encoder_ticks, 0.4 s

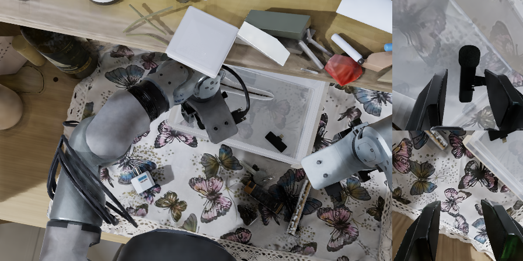R joints -131 -79 128 -5 21 -12 66, 265 -205 131, -1 0 -100, 81 58 -1, 37. L joints -95 23 -99 49 -17 -15 -78, 301 41 18, -22 -2 -98, -63 76 12, 37. Camera 148 12 832, 15 3 -99, 22 -98 0
552,1150,3509,1994,2288,1913,2799,37,963,2307,921,2611,1852,1873,1165,37

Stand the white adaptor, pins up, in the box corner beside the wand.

552,1150,3509,1994,2288,1913,2799,38,900,2332,947,2606,1819,1868,1090,37
